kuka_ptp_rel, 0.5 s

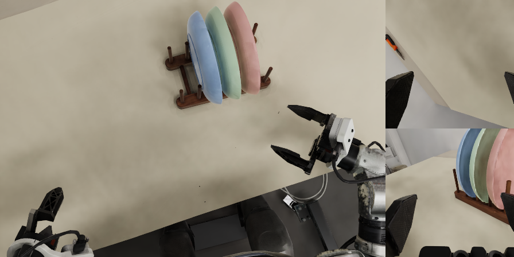R joints 8 -27 -30 -23 39 30 62, 242 -172 139, 66 75 -5, 73 -66 -19, 84. L joints 30 66 58 -25 10 -37 -70, 206 267 151, 63 -15 -76, -60 52 -60, 84. Camera 147 31 836, 20 -6 -98, -27 -96 0

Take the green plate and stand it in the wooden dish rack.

END
